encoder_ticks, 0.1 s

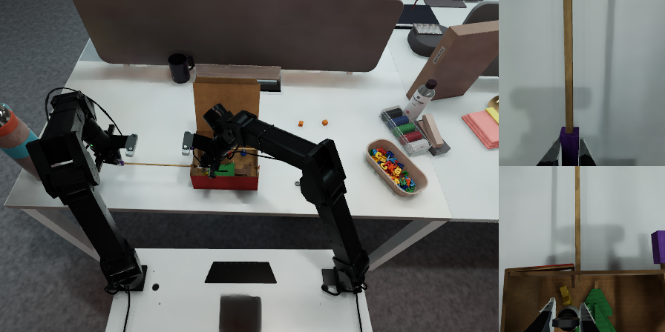R joints 47 127 108 -44 -21 -38, 325 127 93, 2 57 -82, 100 -2 1, 17. L joints 21 111 91 -73 11 113, 338 395 76, -1 -20 -98, -100 2 0, 11. Camera -182 -1 871, 54 -2 -84, 0 -100 3
2579,3488,3274,1546,1810,1614,17,2291,3310,3080,1221,2179,3339,11

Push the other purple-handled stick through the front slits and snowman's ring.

2579,3488,3274,1546,1810,1614,11,2278,3302,3070,1230,2180,3324,0
